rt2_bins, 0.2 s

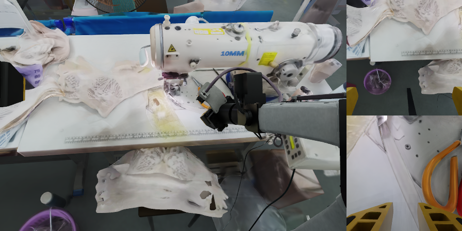R 405 -167 31, 57 34 -75, 67 -72 19, 23. L 278 267 308, 49 -2 -87, -3 -100 1, 94. Camera 53 2 554, 55 -9 -83, -9 -99 4

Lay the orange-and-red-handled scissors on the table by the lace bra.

0 128 128 128 128 128 128 196 128 128 128 128 128 128 0
